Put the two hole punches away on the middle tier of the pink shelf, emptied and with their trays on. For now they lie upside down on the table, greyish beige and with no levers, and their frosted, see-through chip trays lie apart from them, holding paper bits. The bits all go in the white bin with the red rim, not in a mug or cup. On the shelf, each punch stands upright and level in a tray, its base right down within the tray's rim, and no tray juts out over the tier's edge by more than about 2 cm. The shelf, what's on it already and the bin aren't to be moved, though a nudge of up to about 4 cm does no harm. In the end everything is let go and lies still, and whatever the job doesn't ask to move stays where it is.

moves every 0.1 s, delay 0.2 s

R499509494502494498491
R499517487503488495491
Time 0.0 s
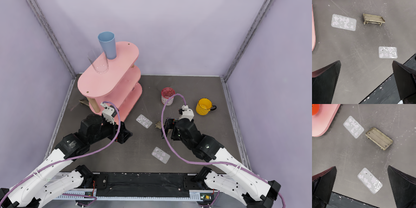C558 R519686331467558575593535514089 L463683329563550559577466446088

R498532476506476491493
R494536469511466489500
R490542464514457488500
R488545461516452486500
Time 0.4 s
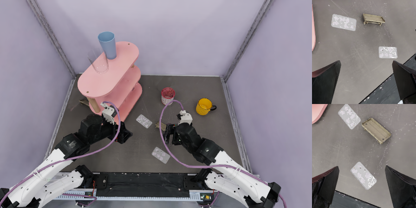C558 R520696326463561570593529524081 L463683329563550559577466446088

R486541464516453487500
R486537467516455488500
R485528477514464492500
R486523485512472495500
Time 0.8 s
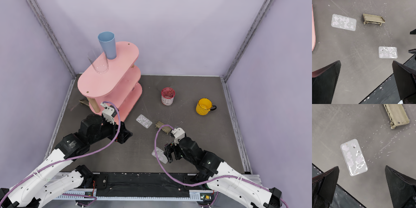C558 R520713313445562555577513562081 L463683329563550559577466446088

R486514495509482499500
R485508502508489502500
R487500505507494504500
R488496505505496504500
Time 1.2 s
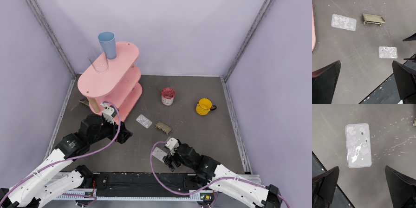C558 R519724307438565545560502580081 L463683329563550559577466446088

R490493504505497504500
R491491504504497504500
R493493503504497503500
R494494502503497502500
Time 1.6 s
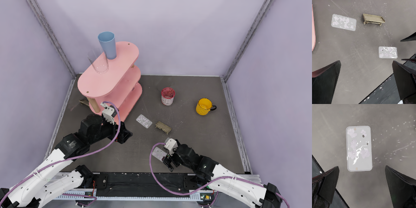C558 R517725308437563545559501581081 L463683329563550559577466446088

R494495502503497502500
R494495502503498502500
R494495503503498502500
R494495503503498502500
R495495503503498502500
R495495503503498502500
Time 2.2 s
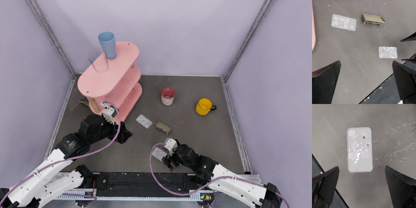C558 R517725308436562545558501581081 L463683329563550559577466446088

R495495502503498502500
R495495502503498502500
R495495503503498502500
R495495503503498502500
R495495502503498502500
R495495502503498502500
R495495503503498502500
R495495502503498502500
R495495502503498502500
R495495502503498502500
R495495503503498502500
R495495502503498502500
R495495502502498502500
R496496502
R496496502
R496496502
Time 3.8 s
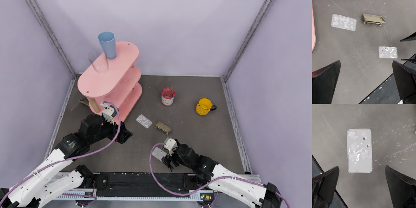C558 R516724308436562545558501582081 L463683329563550559577466446088

R496496501
R494505501
R492513501
R492513502
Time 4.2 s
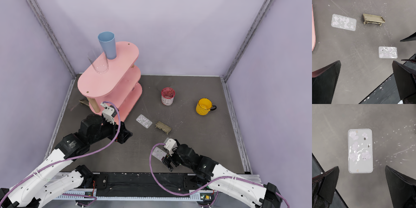C558 R516724308435562545557501582081 L463683329563550559577466446088

R491511503
R489505506503500503500
R488504506503500504500
R490505505503500503500
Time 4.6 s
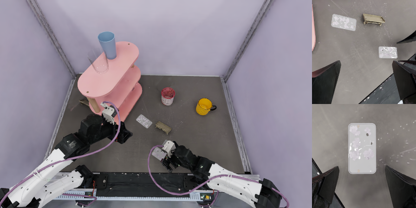C558 R516730307436564542556501583081 L463683329563550559577466446088

R491503506503501504500
R491500507503501504500
R492498507503501504500
R492499507503501504500
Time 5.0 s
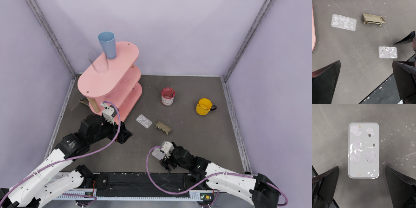C558 R514734307436564542555501584081 L463683329563550559577466446088

R493500506503501504500
R494500506503501503500
R496500504
R498501503
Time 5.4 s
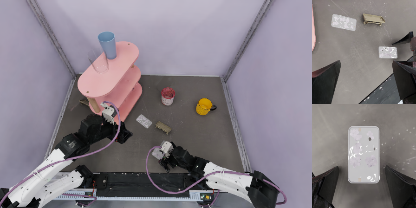C558 R512735308434562543555501584080 L463683329563550559577466446088

R499501502
hold
hold
hold
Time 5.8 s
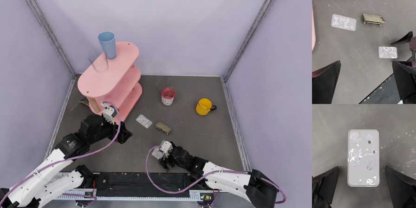C558 R512735309434561543555501583080 L463683329563550559577466446088

hold
R501501501500501500462
R501500500500501500462
R501500500500501500473
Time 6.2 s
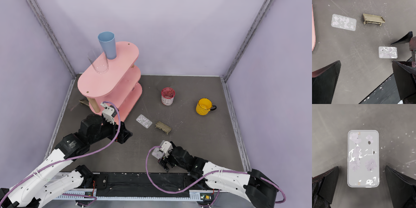C558 R512735309434561544555500583075 L463683329563550559577466446088

R501501499499500500489
R501501499499500499489
R501501499499500500489
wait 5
R501502499
R501502499
R501502499
hold
R501495499
R501489499
R501478499
R501468499
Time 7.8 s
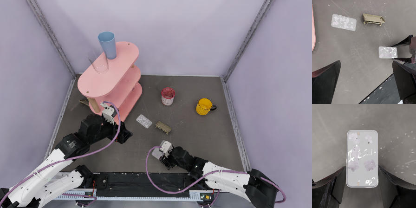C558 R512735309434560544555500583054 L463683329563550559577466446088

R504457515500500498490
R507451531501499499490
R516453551501497497490
R521457560501492496490
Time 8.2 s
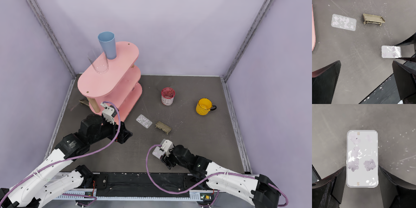C558 R513728310435561544556500583054 L463683329563550559577466446088

R519460562501485495490
R515459562502481496490
R510455563504478498490
R509452564506478498490
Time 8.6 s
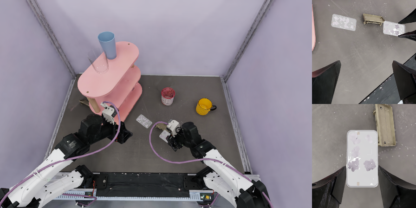C558 R523717332442567546562499579054 L463683329563550559577466446088

R509450566506478499490
R510452565505479498490
R510457564503480498490
R511461563502481498490
